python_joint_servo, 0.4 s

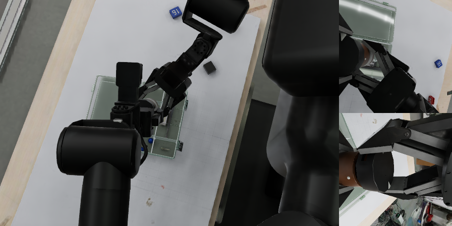R joints -32 -50 86 -116 -31 14 -14, 295 7 153, 44 71 -55, 89 -42 16, 50. L joints -57 44 -78 -124 64 69 -2, 296 32 207, 0 -42 -91, -97 -21 10, 59. Camera 176 216 1103, 7 -22 -97, -96 -29 0
right.servo_j([-0.558, -0.879, 1.503, -2.027, -0.548, 0.251, -0.240])
right.gripper.move(0.050)
left.servo_j([-1.001, 0.767, -1.359, -2.170, 1.115, 1.202, -0.036])
left.gripper.move(0.059)

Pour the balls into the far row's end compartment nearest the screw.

right.gripper.move(0.030)
left.servo_j([-0.995, 0.755, -1.378, -2.146, 1.089, 1.182, -0.044])
left.gripper.move(0.040)
